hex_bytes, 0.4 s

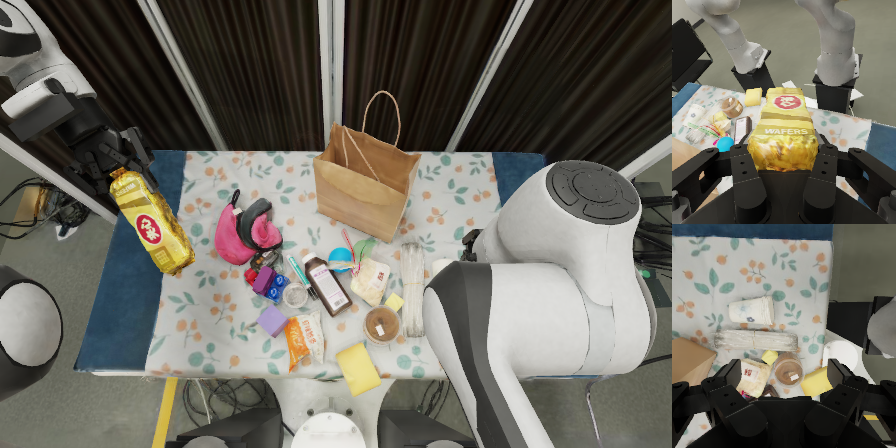R 207 588 128, 2 100 -3, 3 -3 -100, 85. L -348 533 283, 47 62 -63, -88 25 -40, 49. Camera 882, -2 92 39, 100 2 0

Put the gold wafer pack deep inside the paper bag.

8008008008008008000028D544D6B56BE61E9D26CB
